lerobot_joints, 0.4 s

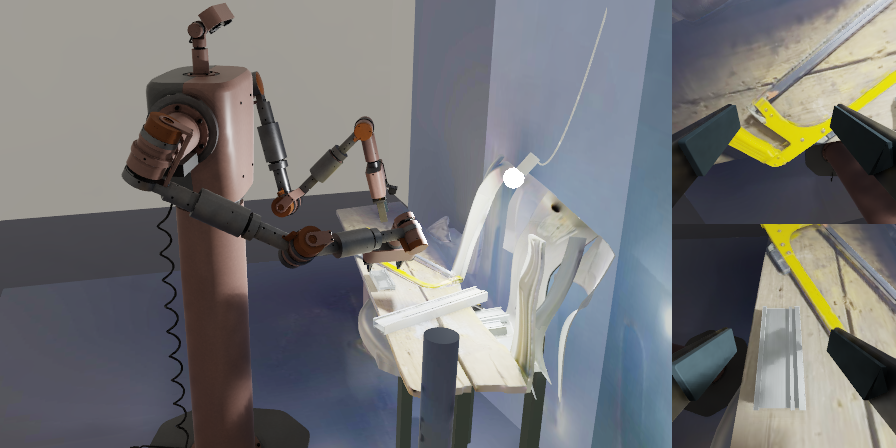R joints 150 -103 -139 -34 78 75 -77, 456 131 57, -19 67 -72, 96 28 1, 78. L joints -105 -99 97 -121 12 124 0, 445 406 118, 22 2 -98, 1 -100 -2, 78. Camera 518 -1776 876, -10 93 -34, 99 10 0
{"right_j1.pos": 150.5, "right_j2.pos": -102.5, "right_j3.pos": -138.9, "right_j4.pos": -34.3, "right_j5.pos": 78.1, "right_j6.pos": 74.8, "right_j7.pos": -76.7, "right_grip.pos": 100, "left_j1.pos": -105.2, "left_j2.pos": -98.8, "left_j3.pos": 96.7, "left_j4.pos": -120.9, "left_j5.pos": 12.0, "left_j6.pos": 124.2, "left_j7.pos": -0.4, "left_grip.pos": 100}

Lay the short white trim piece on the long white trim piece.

{"right_j1.pos": 150.3, "right_j2.pos": -103.6, "right_j3.pos": -139.1, "right_j4.pos": -32.3, "right_j5.pos": 78.2, "right_j6.pos": 74.0, "right_j7.pos": -77.9, "right_grip.pos": 100, "left_j1.pos": -105.2, "left_j2.pos": -98.8, "left_j3.pos": 96.7, "left_j4.pos": -120.9, "left_j5.pos": 12.0, "left_j6.pos": 124.2, "left_j7.pos": -0.4, "left_grip.pos": 99}
